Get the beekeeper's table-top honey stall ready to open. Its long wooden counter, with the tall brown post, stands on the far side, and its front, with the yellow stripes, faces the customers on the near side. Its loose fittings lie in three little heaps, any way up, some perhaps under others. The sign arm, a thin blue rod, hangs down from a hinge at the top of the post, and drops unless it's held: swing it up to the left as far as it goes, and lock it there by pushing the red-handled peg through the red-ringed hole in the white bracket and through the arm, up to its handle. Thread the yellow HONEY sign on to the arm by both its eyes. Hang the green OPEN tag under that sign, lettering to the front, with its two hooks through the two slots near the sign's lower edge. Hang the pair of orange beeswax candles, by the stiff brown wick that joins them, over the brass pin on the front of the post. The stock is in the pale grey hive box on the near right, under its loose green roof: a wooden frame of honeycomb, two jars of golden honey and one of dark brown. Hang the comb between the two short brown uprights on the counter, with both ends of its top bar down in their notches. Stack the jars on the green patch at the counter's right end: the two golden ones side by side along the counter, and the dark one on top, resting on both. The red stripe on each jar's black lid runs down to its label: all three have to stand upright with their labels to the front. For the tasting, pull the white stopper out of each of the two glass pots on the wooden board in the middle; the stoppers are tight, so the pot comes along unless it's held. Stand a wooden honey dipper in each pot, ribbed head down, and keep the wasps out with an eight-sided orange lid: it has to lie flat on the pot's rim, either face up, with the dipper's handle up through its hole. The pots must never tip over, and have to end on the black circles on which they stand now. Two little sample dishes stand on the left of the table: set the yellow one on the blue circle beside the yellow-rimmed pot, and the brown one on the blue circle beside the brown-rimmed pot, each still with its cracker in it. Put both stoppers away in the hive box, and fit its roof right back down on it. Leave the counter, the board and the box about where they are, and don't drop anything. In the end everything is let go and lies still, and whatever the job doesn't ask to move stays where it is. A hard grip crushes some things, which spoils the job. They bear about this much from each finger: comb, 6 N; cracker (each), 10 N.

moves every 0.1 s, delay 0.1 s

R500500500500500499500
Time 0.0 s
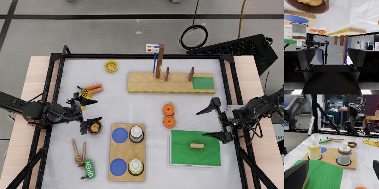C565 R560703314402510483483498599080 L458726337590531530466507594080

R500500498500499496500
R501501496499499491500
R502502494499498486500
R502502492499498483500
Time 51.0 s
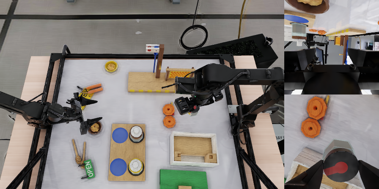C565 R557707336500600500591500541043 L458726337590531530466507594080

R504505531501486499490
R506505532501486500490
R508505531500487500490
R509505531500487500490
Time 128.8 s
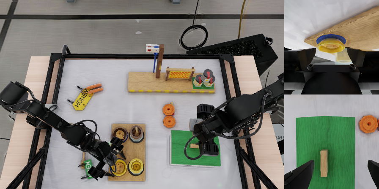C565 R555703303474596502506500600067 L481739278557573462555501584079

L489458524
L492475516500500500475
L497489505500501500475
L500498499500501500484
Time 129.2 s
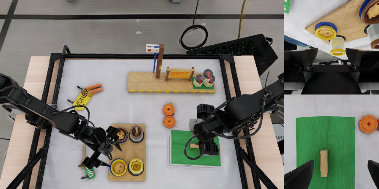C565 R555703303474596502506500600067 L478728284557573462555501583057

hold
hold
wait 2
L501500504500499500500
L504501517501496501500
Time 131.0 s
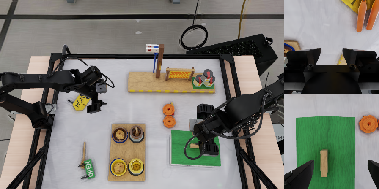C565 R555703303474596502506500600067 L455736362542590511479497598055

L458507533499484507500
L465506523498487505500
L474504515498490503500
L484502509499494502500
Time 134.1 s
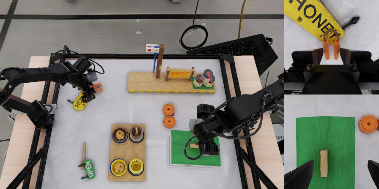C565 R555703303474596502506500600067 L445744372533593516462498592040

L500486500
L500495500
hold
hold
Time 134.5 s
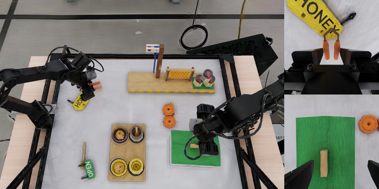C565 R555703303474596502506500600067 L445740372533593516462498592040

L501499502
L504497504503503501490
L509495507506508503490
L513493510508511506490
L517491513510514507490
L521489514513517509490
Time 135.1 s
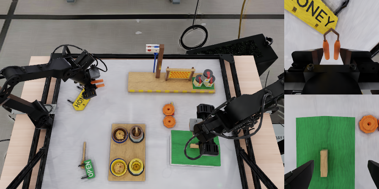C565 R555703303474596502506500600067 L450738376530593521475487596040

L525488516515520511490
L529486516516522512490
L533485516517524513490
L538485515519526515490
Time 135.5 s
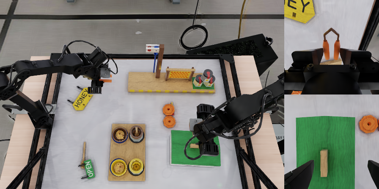C565 R555703303474596502506500600067 L461733383523592532510465593040

L541485513520527516490
L544484510520527517490
L546485506520527518490
L547486503521527519490
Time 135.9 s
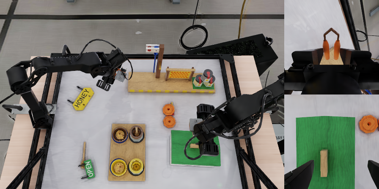C565 R555703303474596502506500600067 L478727387518586548553450569040

L547487499521526520490
L547486495521525520490
L546487490520524520490
L544490487519522519490
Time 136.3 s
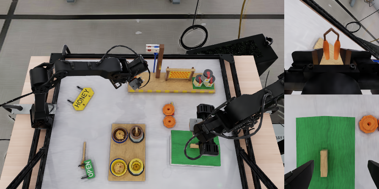C565 R555703303474596502506500600067 L497722386518575564585456529040

L541491484519521519490
L537492482518519518490
L533492481517516517490
L530494480516514516490
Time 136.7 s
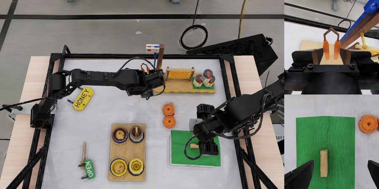C565 R555703303474596502506500600067 L514719379520561577597479491040

L525495481514512514490
L520497483511510512490
L515497486509508509490
L511498489507505507490
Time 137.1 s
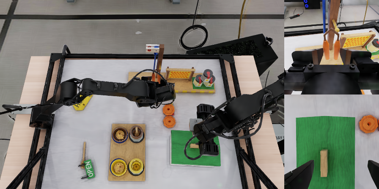C565 R555703303474596502506500600067 L522717372523552582597496475040

L506500494504503504490
L502500498
hold
hold
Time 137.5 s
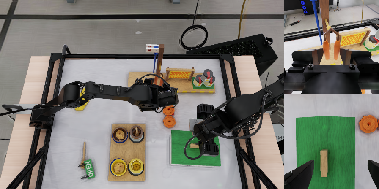C565 R555703303474596502506500600067 L523717371523551583596499473040

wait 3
L501500506
L502500510
L501499513
L502499512500499501490
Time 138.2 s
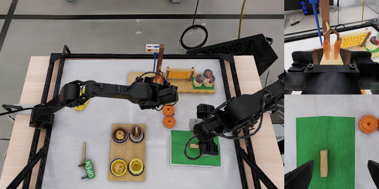C565 R555703303474596502506500600067 L523717375523551583596499474040

L502500512
L501500513
L500501513
L500501512
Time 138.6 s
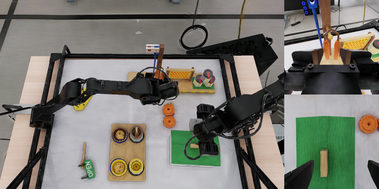C565 R555703303474596502506500600067 L523717380522551583597500474040

L500500512
L500500512
L500503509
L500507504
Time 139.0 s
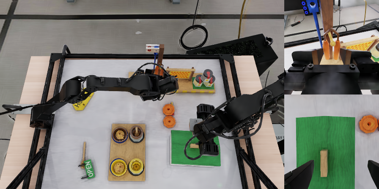C565 R555703303474596502506500600067 L523718384522551583597500475040

L501509501
L501509501
L500507500
L499505501
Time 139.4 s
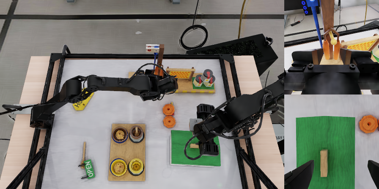C565 R555703303474596502506500600067 L523721384522552583597500474040

L500502500
hold
L500500500500500500516
L500500500500500500515
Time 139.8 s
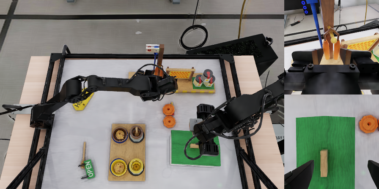C565 R555703303474596502506500600067 L524721384522551583597500474042

L500501500500500500512
hold
hold
hold
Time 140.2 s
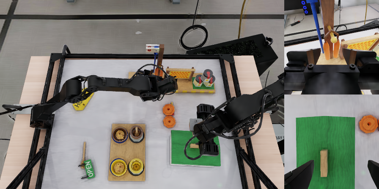C565 R555703303474596502506500600067 L523721384522551583597500474054

hold
L499491491
L499484483
L496473483
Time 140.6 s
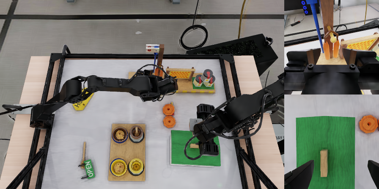C565 R555703303474596502506500600067 L523717380522552583597501474054

L493466489
L483462491
L475461489
L472460488
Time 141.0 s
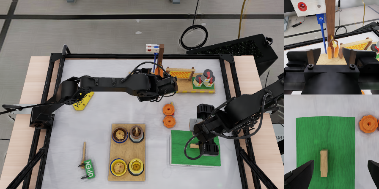C565 R555703303474596502506500600067 L518704376522551583597500474054

L471460490
L483475494500500501474
L494490498500500501474
L500499500500500500484
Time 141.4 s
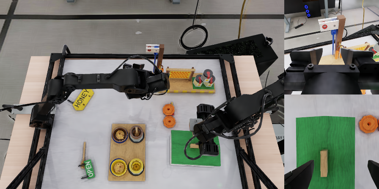C565 R555703303474596502506500600067 L511693373522551583597501474030

hold
hold
hold
hold
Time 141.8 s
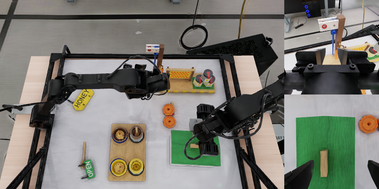C565 R555703303474596502506500600067 L511693373522551583597501474029

hold
L500503501498499499500
L499510504494498495500
L498521508488495489500
L497532511482492485500
L496538511478489482500
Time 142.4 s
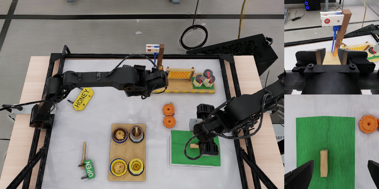C565 R555703303474596502506500600067 L510700376523560576597485482029

L494542510475487480500
L491543509473485479500
L489542507472484479500
L488539504473484480500
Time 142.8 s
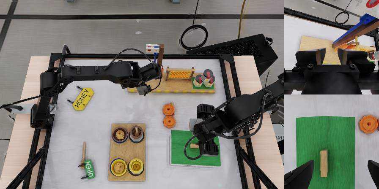C565 R555703303474596502506500600067 L506720379529579555587455519029

L488534501475485483500
L489527499479487486500
L491520499484490490500
L494511499490494494500
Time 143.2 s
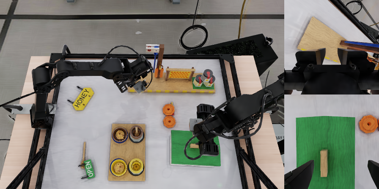C565 R555703303474596502506500600067 L502729379535585540573448545029

L497505500496497498500
hold
hold
hold
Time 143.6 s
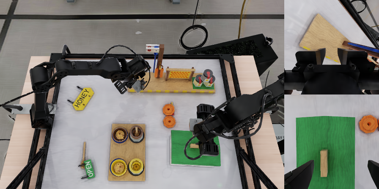C565 R555703303474596502506500600067 L501730379536585538571449548029

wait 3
L501500500499499498500
L505502502495497494500
L509504503490494489500
L513504506486490484500
L515504507482488480500
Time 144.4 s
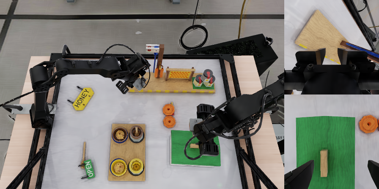C565 R555703303474596502506500600067 L504731380544584532559446560029

L516503509478487478500
L516500510476487476500
L515497511475488475500
L512494511474489476500
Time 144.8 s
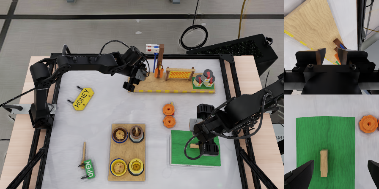C565 R555703303474596502506500600067 L512731385568571517523457587029

L509492510474491477500
L505490509475493479500
L501490508476495481500
L499489507479497484500
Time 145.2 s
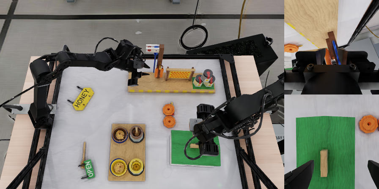C565 R555703303474596502506500600067 L514727388583555506505482598029

L497490505484499488500
L497493503488500491500
L498496501493500495500
L499499501497500498500
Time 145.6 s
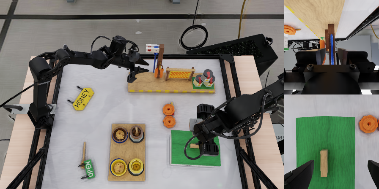C565 R555703303474596502506500600067 L513724390590543499501500600029

hold
hold
hold
hold
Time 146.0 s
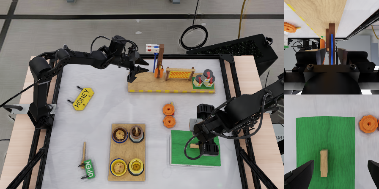C565 R555703303474596502506500600067 L513724390590543499501501600029

R497503502
R490510509
R481520518500499498500
R474528528500497498500
R471534537500497498500
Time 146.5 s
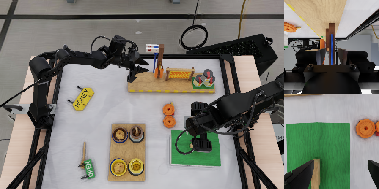C565 R547712312475597501505500600067 L513724390590543499501501600029

R473538546500497499500
R477541553500496500500
R483540555500496501500
R490537553500497501500
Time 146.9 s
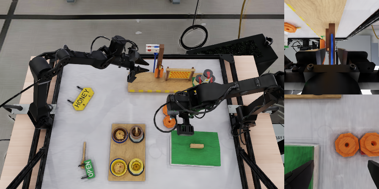C565 R538727333475597500500500600067 L513724390590543499501501600029

R497532547500497501500
R501524536
R502515522
R501506508
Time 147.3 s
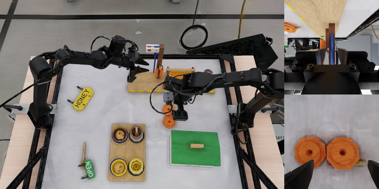C565 R538736345474596499498500600067 L513724390590543499501501600029

hold
hold
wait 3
R498505499
R497511499500499499500
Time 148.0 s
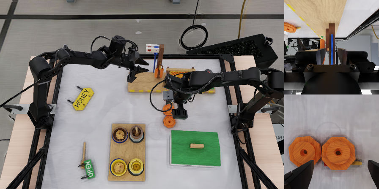C565 R538736345474596499498500600067 L513724390590543499501501600029

R497513499
R497512500
R497512500
R497512499
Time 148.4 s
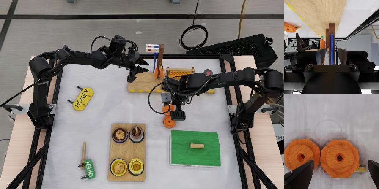C565 R536742345474597499497501600067 L513724390590543499501501600029

R498508500
R499507500
R498507500
R498508500
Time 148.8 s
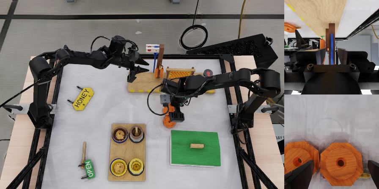C565 R536745345474597499497501600067 L513724390590543499501501600029

R499504500
hold
R500500500500500499480
R500500500500500499480
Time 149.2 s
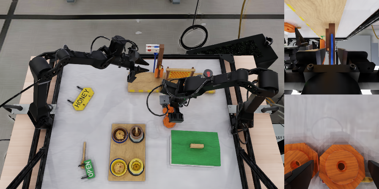C565 R535746345475597499497501600058 L513724390590543499501501600029

R500500500500500500488
R501501501500500500493
R500501500500500500493
R500500500500500500493
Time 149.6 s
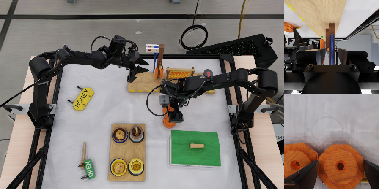C565 R535746345475597499497501600056 L513724390590543499501501600029

R500494500
R501488500
R500481500
R499478500
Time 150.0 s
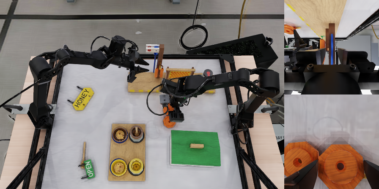C565 R536741345475597498497501600056 L513724390590543499501501600029

R499485501
R499495500
hold
hold
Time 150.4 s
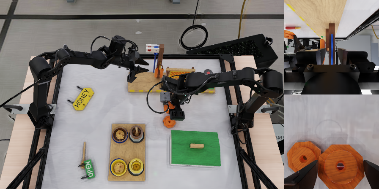C565 R535738345475597499497501600056 L513724390590543499501501600029

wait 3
R490493494501499503490
R466474476502497510490
R442450452502494519490
R436433433500492525490
R448433428497492524490
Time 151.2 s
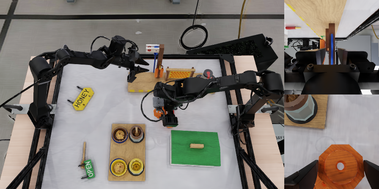C565 R517722328454589497489498599056 L513724390590543499501501600029

R469453447496495516490
R488478477498498507490
R498496497
hold
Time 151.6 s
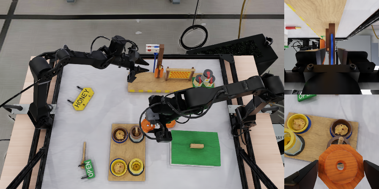C565 R509710315442581492486499599056 L513724390590543499501501600029

hold
hold
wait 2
R494499499
R489500499
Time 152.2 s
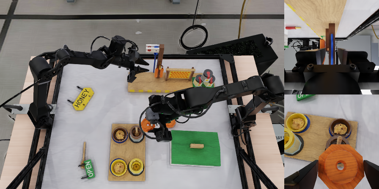C565 R508710315442581492485499599055 L513724390590543499501501600029

R486500498
R487501498500500499490
R487500499
R487500499
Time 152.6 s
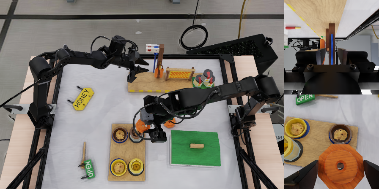C565 R503710314443582492485499599055 L513724390590543499501501600029

R487501498
R487501499500500499490
R490505499
R494507499
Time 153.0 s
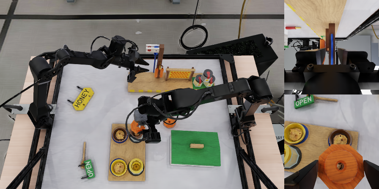C565 R498710314443582493485499599055 L513724390590543499501501600029

R497511499
R498512500
R500515500
R500514500
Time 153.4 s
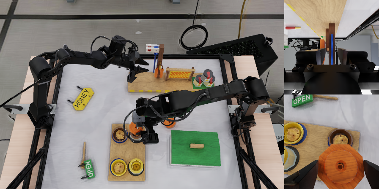C565 R497715313443582493485499599055 L513724390590543499501501600029

R500508500
R500508500
R500510500
R500509500
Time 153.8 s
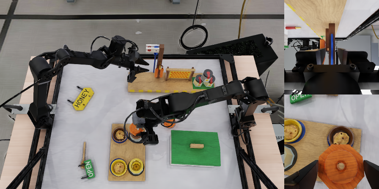C565 R497719313443582493485499599055 L513724390590543499501501600029

R499508500
R499508500
R500509499
R500507500
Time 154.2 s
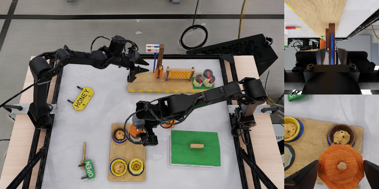C565 R497722313444582493485499599055 L513724390590543499501501600029

R500506501
R500506500
R500506500
R500506500
